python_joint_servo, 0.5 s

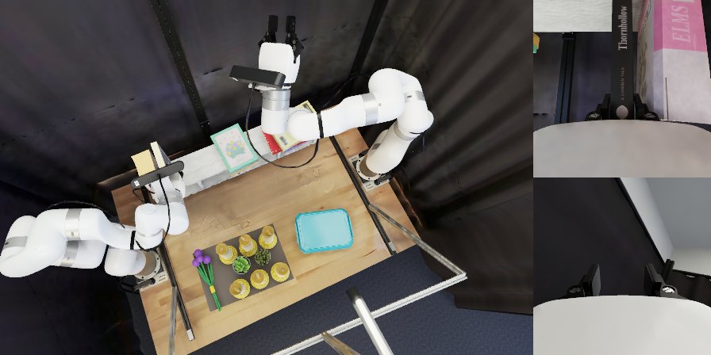R joints -53 -5 39 79 232 105 51, 299 -195 785, 65 -36 67, -73 -52 44, 49. L joints -30 -50 23 27 73 98 -113, 234 290 324, 86 0 -51, 0 100 0, 24. Camera -294 112 1481, 29 -13 -95, -41 -91 0
right.servo_j([-0.920, -0.088, 0.675, 1.370, 4.041, 1.829, 0.895])
right.gripper.move(0.049)
left.servo_j([-0.523, -0.877, 0.395, 0.464, 1.268, 1.710, -1.975])
left.gripper.move(0.024)

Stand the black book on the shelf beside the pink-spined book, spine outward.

right.gripper.move(0.050)
left.servo_j([-0.522, -0.874, 0.401, 0.453, 1.272, 1.703, -1.986])
left.gripper.move(0.000)
